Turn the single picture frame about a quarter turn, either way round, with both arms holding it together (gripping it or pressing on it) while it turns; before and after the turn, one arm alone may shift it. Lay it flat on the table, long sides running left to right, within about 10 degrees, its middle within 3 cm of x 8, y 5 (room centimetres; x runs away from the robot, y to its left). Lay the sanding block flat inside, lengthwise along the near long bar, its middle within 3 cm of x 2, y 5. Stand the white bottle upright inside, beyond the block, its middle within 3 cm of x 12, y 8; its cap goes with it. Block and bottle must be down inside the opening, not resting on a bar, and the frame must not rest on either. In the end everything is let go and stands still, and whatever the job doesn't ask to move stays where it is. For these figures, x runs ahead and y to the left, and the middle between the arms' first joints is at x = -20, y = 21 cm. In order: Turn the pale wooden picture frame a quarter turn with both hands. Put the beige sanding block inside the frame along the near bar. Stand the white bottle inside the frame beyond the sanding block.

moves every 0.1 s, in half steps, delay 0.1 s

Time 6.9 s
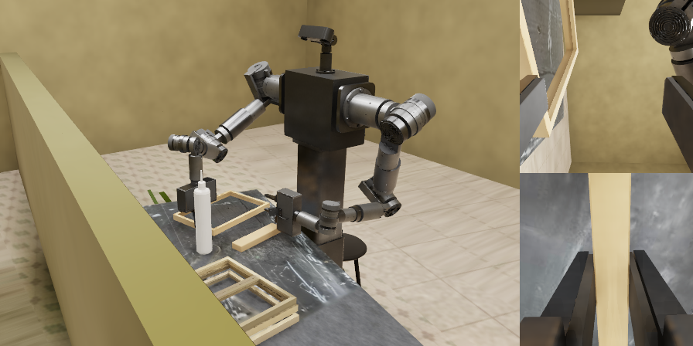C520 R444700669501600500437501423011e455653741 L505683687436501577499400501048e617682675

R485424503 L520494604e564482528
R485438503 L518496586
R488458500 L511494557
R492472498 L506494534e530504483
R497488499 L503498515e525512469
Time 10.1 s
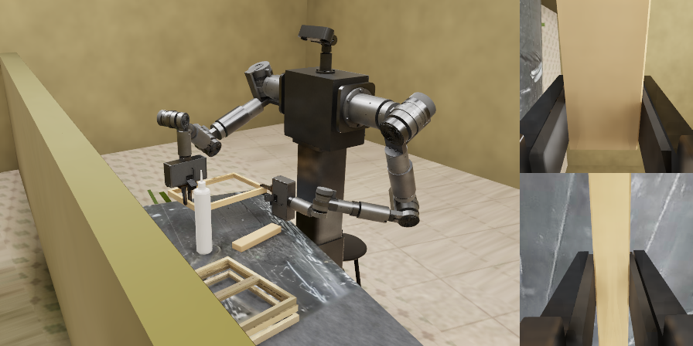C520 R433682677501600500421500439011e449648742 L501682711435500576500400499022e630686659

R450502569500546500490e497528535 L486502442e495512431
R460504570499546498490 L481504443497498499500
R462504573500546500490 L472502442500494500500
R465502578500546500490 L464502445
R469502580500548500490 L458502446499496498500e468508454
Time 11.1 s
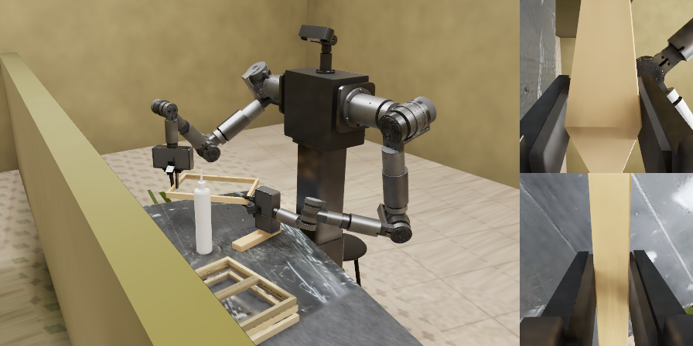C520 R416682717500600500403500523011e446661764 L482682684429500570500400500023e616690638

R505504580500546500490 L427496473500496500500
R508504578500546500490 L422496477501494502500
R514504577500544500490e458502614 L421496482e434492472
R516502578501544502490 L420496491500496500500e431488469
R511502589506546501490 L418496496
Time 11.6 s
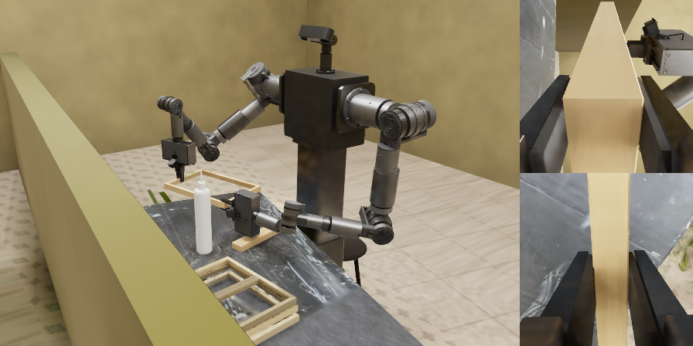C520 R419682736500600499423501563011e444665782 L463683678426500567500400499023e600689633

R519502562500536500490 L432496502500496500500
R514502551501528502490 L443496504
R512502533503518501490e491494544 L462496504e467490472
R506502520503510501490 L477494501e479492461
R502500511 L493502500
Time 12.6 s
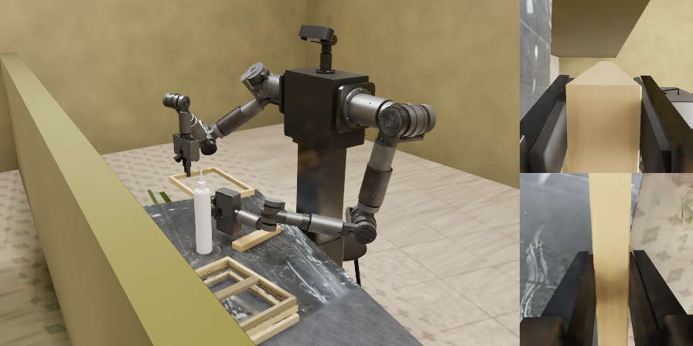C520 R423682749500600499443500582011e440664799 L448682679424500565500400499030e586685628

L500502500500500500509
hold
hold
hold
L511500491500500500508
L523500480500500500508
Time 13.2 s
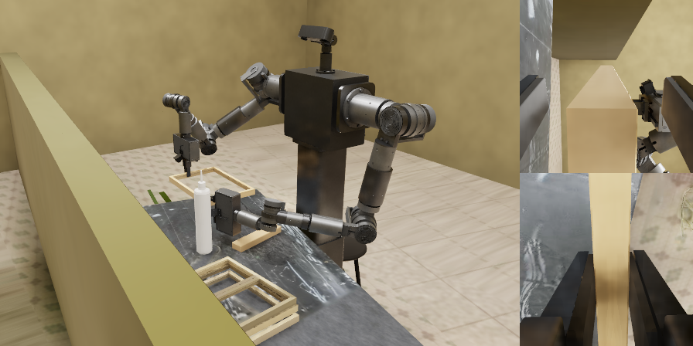C520 R423682750500600500443500582011e440664800 L448682678424500565500400500050e587685627

R508506497 L555496467500500500510
R517512496e494494523 L583490455500500500509e582512458
R541522490e500502526 L605480445497500499510e602510452
R556532490 L619476441494500502508
R576540481 L597476436470508517510
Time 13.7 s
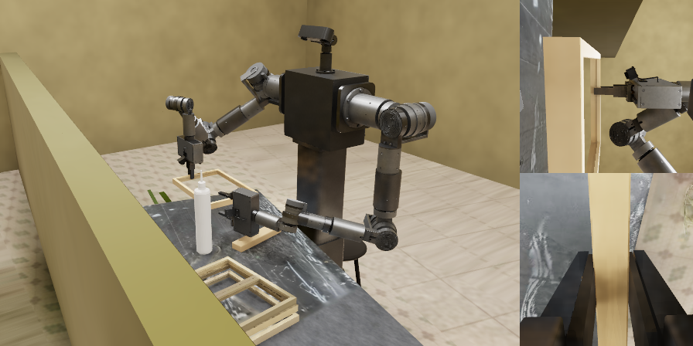C520 R429685749500600500444500583011e441665803 L467677668424500565501400500070e602687618

R592546476 L574480427449516531509
R587550476e532526508 L537484418440518540500
R578552480e523518516 L510486417439520542500
R546556494 L488486419441520546500e453468435
R524558496 L474488424444518549500e443470454
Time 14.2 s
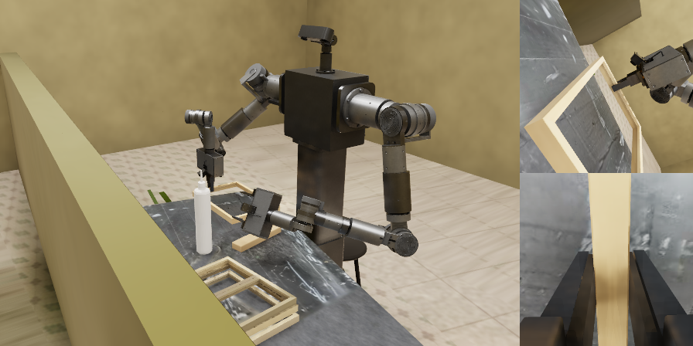C520 R449698743500600499444500583011e449672803 L480673649434510575536417543079e609680597

R511550502 L464490430449518550500
R505542504e504500531 L459492431449520553500
R502528503e495494525 L455490431455518551500
R499516506 L453490435461516550500
R499508503 L457492442470512541500e437474491
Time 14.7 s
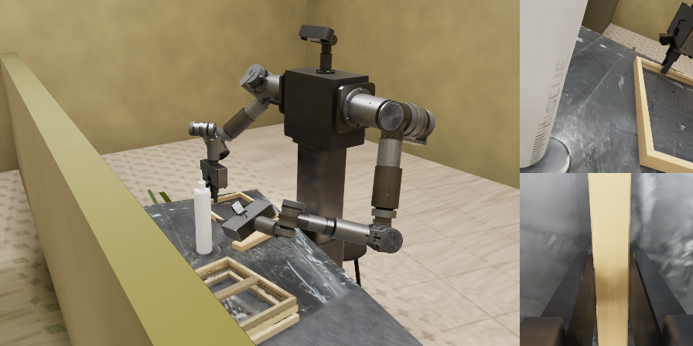C520 R451708742500600500443500582011e453674809 L472672631442517580575472560079e593672587

L463490450478510531500e443476494
R500500500500500500525 L472492465487506520500
R500500500500500500525 L482492476493502512500
R500486500500500500521e483488499 L491496489496502505500
R500472500500500500508e476484492 L497498495
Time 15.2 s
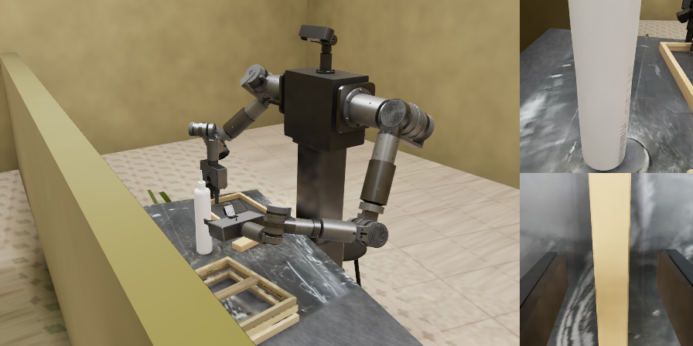C520 R452709742500600500444500583039e452673808 L465671622444517581582499557079e582667585

R504450481498498504510 L499500498
R515432461496498505508
R534444420494494506510
R548460387491492508508e487484375
R559472375489488509510e495480376
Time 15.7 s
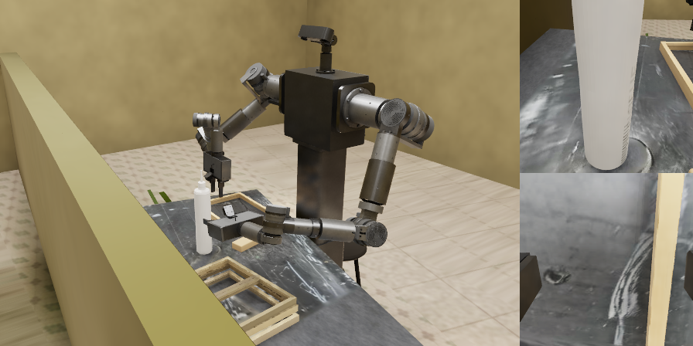C520 R456697732497600498442500582058e448671793 L465671621444518581582499557079e582666585

R556480377492486513508
R561484378491488511510
R563486377489488512508
R563488377489486512500
R562488380489486512500
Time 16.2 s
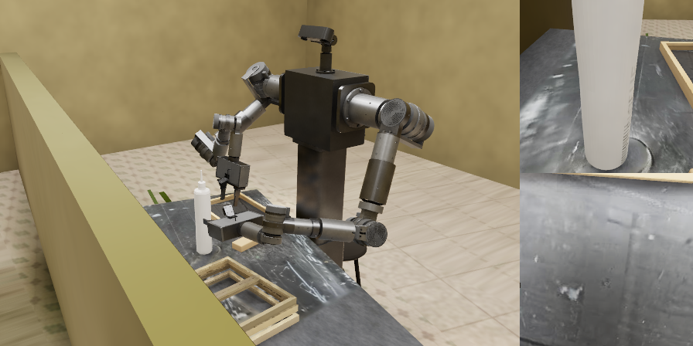C520 R473692697486598487434500575075e453666762 L465671621444518581582499557079e582666585

R563488382488488510500
R564488379489488509500
R559488389491490508500
R554488397493492507500
R546488417496494505500e559484444
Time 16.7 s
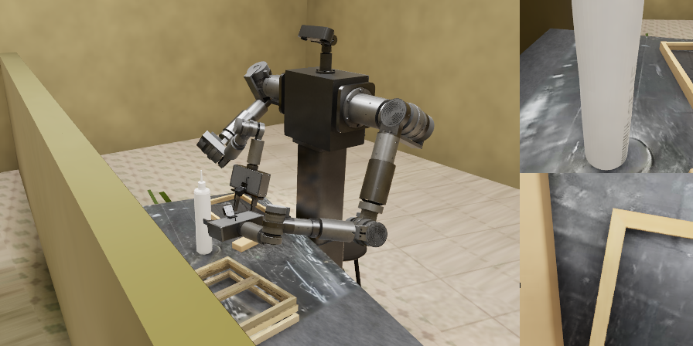C520 R486690670480595477428501569075e462660743 L465671621444518581582499557079e582666585

R536488435498496504500e557490455
R529494457
R520494475498498501500
R508496487
R502498496
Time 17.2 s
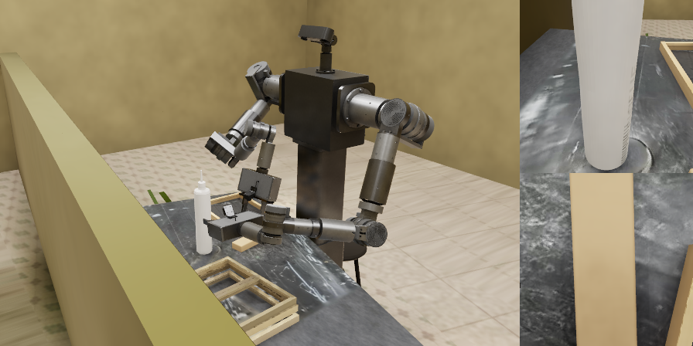C520 R492688657478594475426501568075e472656733 L465671621444518581582499557079e582667585

hold
hold
R502510499 L492500513
R503522501 L485502524
R504544502 L473502549
R504562502 L460502567
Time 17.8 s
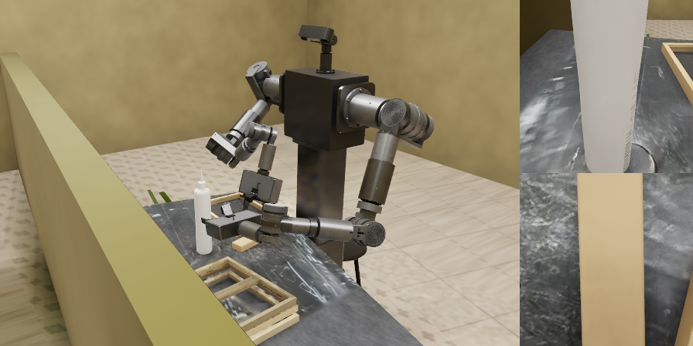C520 R493691656477594474426501567075e473658734 L462671625444518581582500557079e580667587

R502564503e523538531 L460504567
R501560504e524538530 L462508563
R506548506 L469508551e473508539
R501536504 L476504540e477508534
R499524503 L483500528
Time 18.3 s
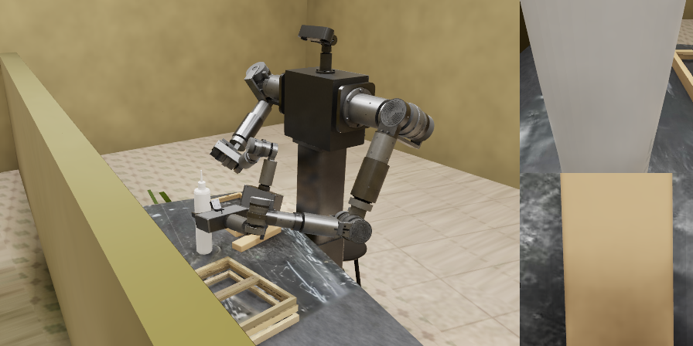C520 R494705656477594474426501567075e477665740 L452673639444518581582500557079e573668595

R499516503 L489500517
R500508500500500500460 L496502508500500500465
R498502501500500500460 L499500503500500500465
R498500501500500500477 L500500500500500500485
R500500500500500500486 L500502500500500500491
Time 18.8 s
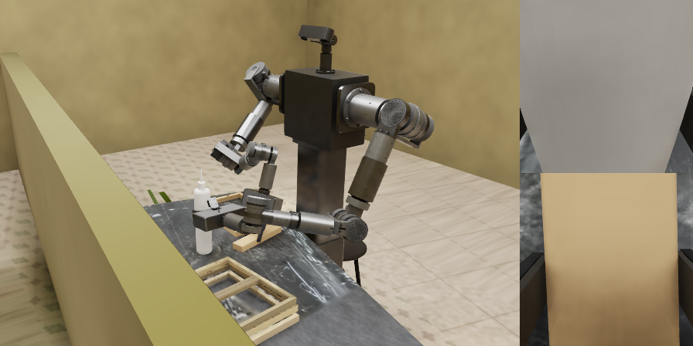C520 R494708656477594474426501567047e477666741 L450673642444517581582500557054e570669598

R500502500500500500486 L501502502500500500491
R500502500500500500486 L501500502500500500491
R500488500 L500488500
R500474500 L499476498
R500456500e506490487 L500460500
R499442498e504484481 L500446500
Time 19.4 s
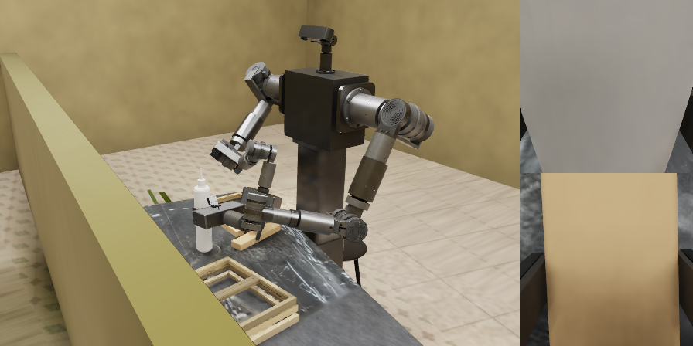C520 R493705657477594475426500567047e476665740 L450670643444518581582499557054e570668597

R502454496 L500458500
R501470494 L502474499
R501486497 L502488499
R502496499
hold
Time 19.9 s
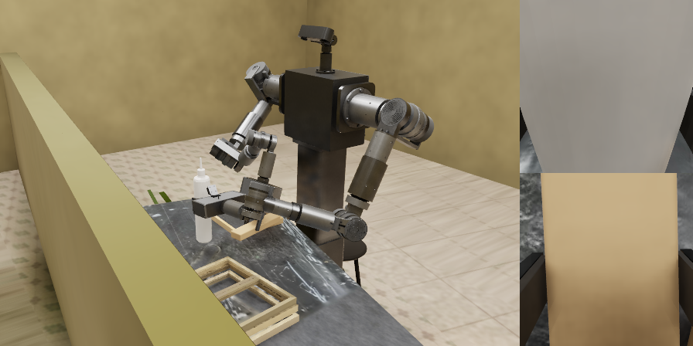C520 R493697657477594475426500568047e476663737 L451662642444517581582500557054e570667595

hold
R500500514500494500490
R500502529500488500490
R497504557500472500490
R494504583500456500490
R490504598500442500490
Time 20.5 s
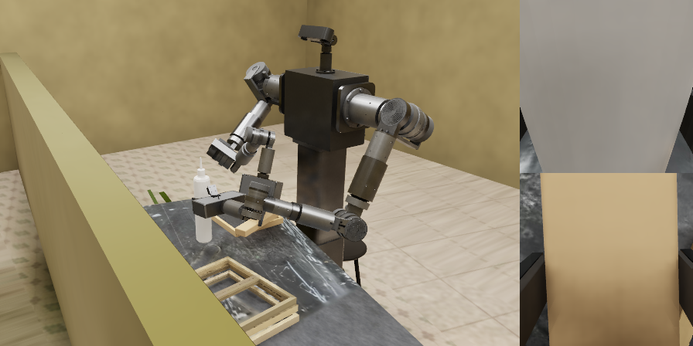C520 R494696665482594470415501553047e471665744 L451662642444517581582500557054e570667595

R489504603500434500490
R486504603500432500490
R487504600501430502490
R484504599499434503490
R483506595499438503490e450498602
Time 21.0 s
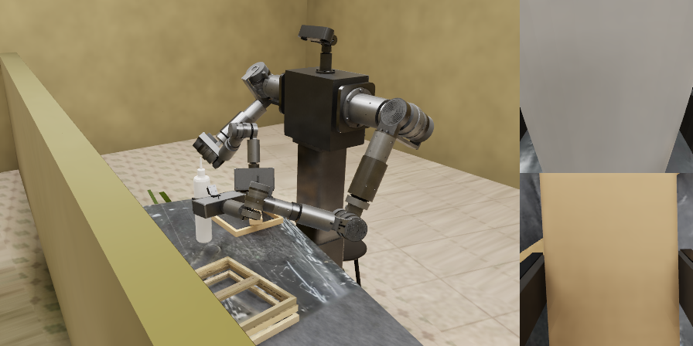C520 R495696691505594466401501488047e452669769 L451662642444518581582500557054e570667595

R486510591501446502490e464500595
R491512588502454499490
R490526569503468501490
R488540551501480502490
R495544529500488500490
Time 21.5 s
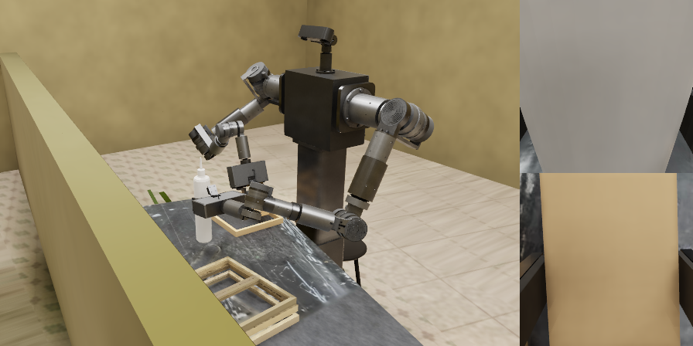C520 R493700711519594470416499446047e443668791 L451662642444517581582500557054e570667595

R496546512e521520536
R501534504e525520520 L504500514
R505520504 L508502526
R501508502 L520504556
R499504503 L531504583
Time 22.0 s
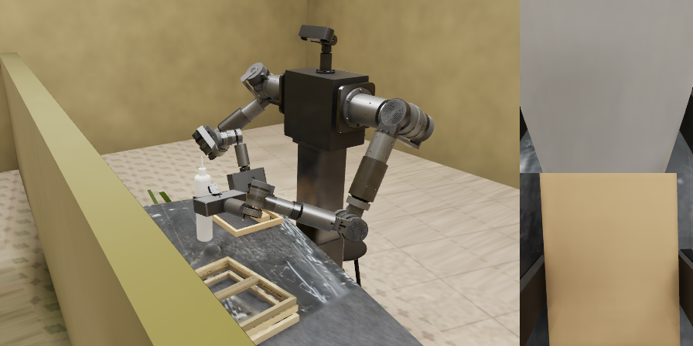C520 R493707714520594471418500443047e446671800 L452662646444518581582500557054e571669597

R499502503502502499514 L543504608
R501500502502502499512 L547504622
R500488500 L547502627e533544576
R500476500e506504484 L548502624e532540577
R490450507e498498479 L544502615
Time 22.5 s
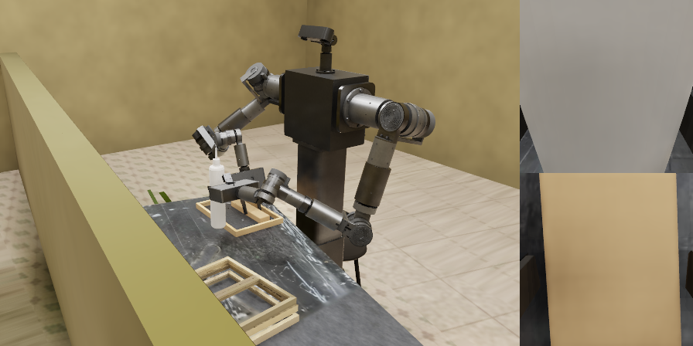C520 R492706715519594472417500444059e445670801 L463663678444519580582500557054e579679612

R485428514 L541500607
R450436540 L536508591
R421452566 L532510582
R412468574 L522524559e523510513
R419476573e492476594 L516536539e523506495
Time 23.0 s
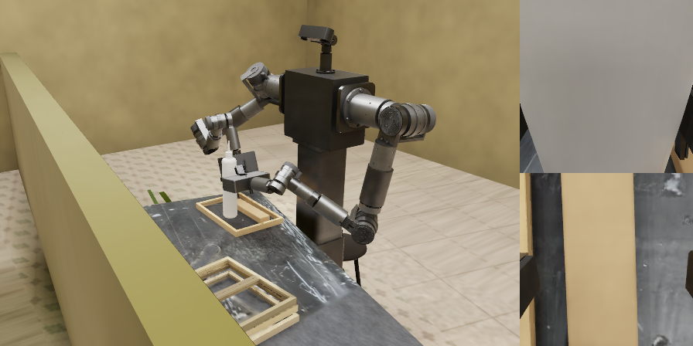C520 R482692725521594471418501443059e441665806 L470665699444518581582500557054e585685626

R432480561e502484575 L511544517
R448482548 L503538505
R468488531 L500526500
R479492519 L502518499
R489496509 L500508500
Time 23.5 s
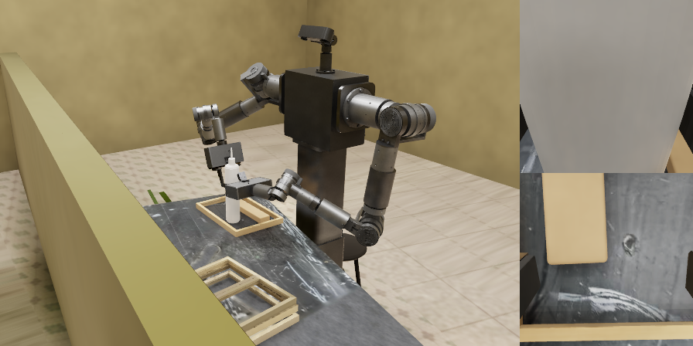C520 R469687737520594471417500444059e439660822 L472673702445518581583500556054e589686625

R495500503 Le501498490
L500500500500500500514e500498488
Re506506494 L502502499500500500514
Re506506494 L500502500500500500505
hold
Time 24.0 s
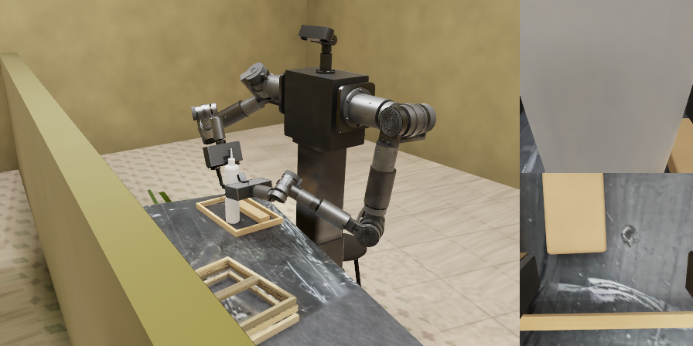C520 R468687738520594472417500444059e439660823 L472673702444517581582500557067e589686624

hold
hold
L508498490500500500512
L515496478500500500512
L531492456
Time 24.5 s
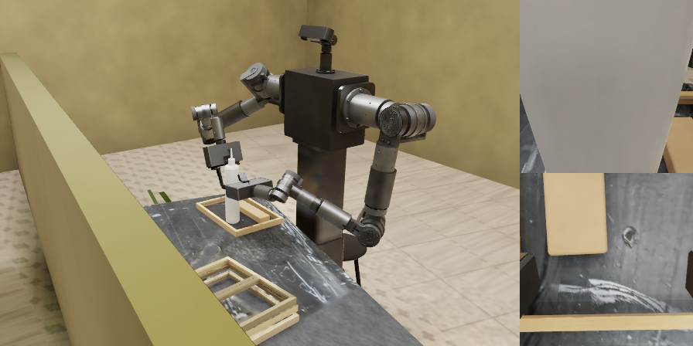C520 R468687738520594472417500444059e439660823 L473673701444517581583500556077e590686622

L542488436
L540492438
Re507510493 L536494443
Re509512492 L527496461
L515498476
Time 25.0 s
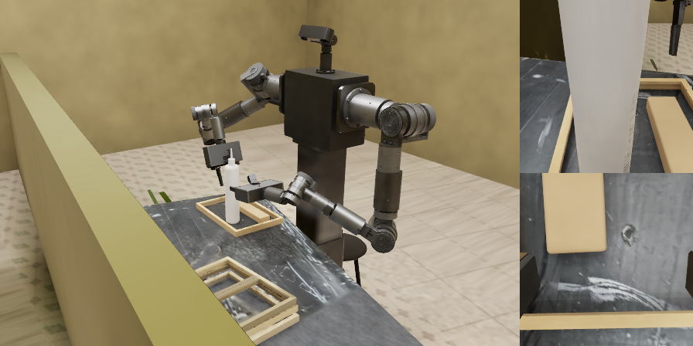C520 R468687738520594472417500444059e440661823 L482669687444517581582500557079e598685612

L507502488
L502502496
hold
hold
hold
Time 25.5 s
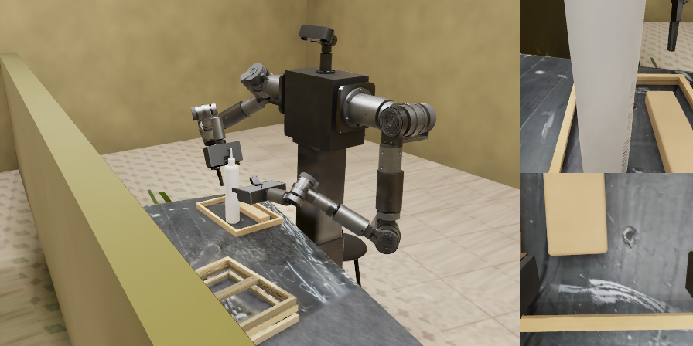C520 R468687738520594472417500444059e441661823 L484669685444517581582500557079e600685610

hold
hold
hold
hold
hold
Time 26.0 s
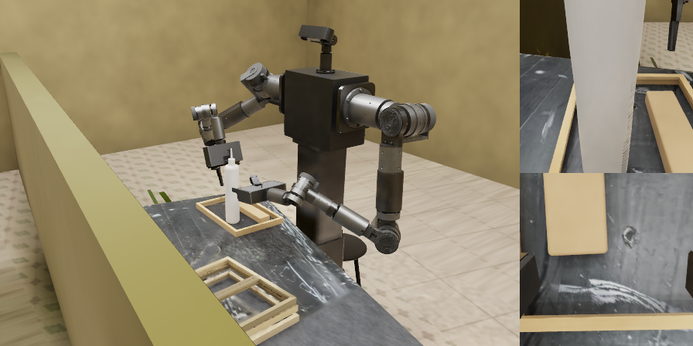C520 R468687738520594472417500444059e441662822 L484669685444517581582500557079e600685610

hold
hold
hold
hold
hold
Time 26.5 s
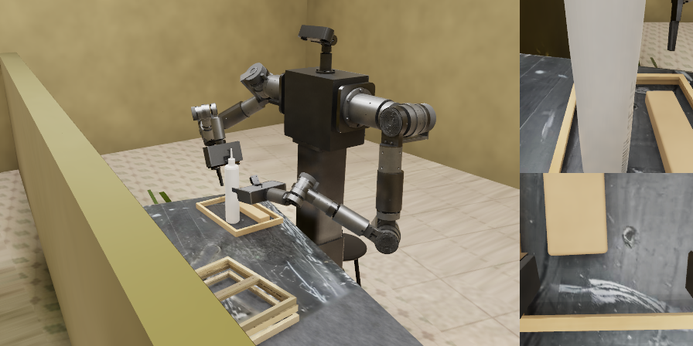C520 R468687738520594472417500444059e441662822 L484669685444517581582500557079e600685610

hold
hold
hold
hold
hold
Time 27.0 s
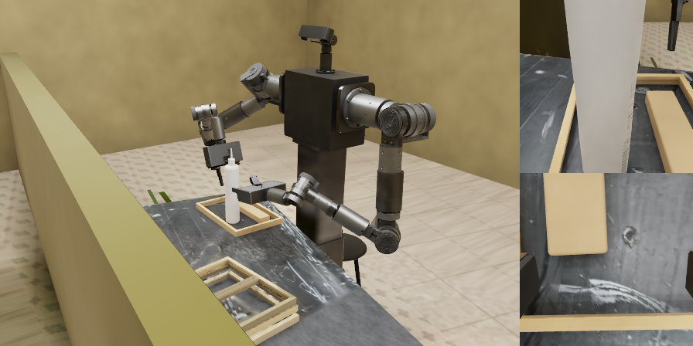C520 R468687738520594472417500444059e441662822 L484669685444517581582500557079e600685610

done
